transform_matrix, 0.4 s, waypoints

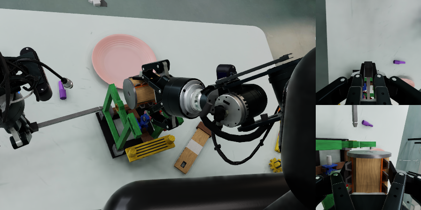R 354 9 215, 51 38 -77, 76 21 61, 63. L 300 246 165, 7 -25 -96, 96 28 0, 16. Camera 3 203 857, 42 -30 -85, -15 -95 27
right matrix: -0.392 0.763 0.513 0.354 0.902 0.208 0.379 0.009 0.182 0.611 -0.770 0.215; gripper: 0.063
left matrix: -0.270 0.960 0.074 0.300 0.926 0.280 -0.252 0.246 -0.263 0.000 -0.965 0.165; gripper: 0.016

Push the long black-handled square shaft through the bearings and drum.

right matrix: -0.392 0.764 0.512 0.354 0.902 0.209 0.378 0.009 0.182 0.610 -0.771 0.215; gripper: 0.045
left matrix: -0.245 0.967 0.077 0.297 0.932 0.256 -0.256 0.233 -0.267 0.009 -0.964 0.169; gripper: 0.000
